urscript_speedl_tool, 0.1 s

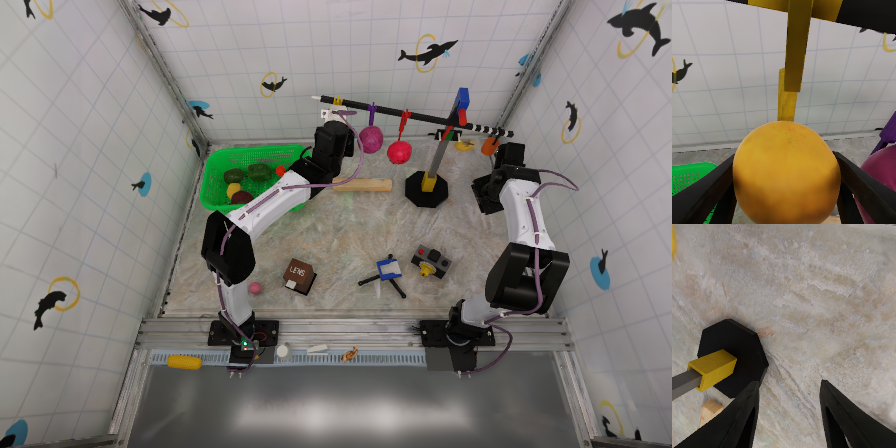R 397 778 521, 11 91 41, 28 36 -89, 37. L -18 629 669, 11 26 96, 99 0 -11, 54. Camera 945, -3 87 50, 100 4 0

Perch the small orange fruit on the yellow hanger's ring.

speedl(in_tool([0.000, 0.000, 0.000, 0.00, 0.00, 0.00]), a=5) # right
rq_move(159) # right
speedl(in_tool([-0.018, -0.001, 0.013, 0.01, -0.03, 0.02]), a=5) # left
rq_move(119) # left
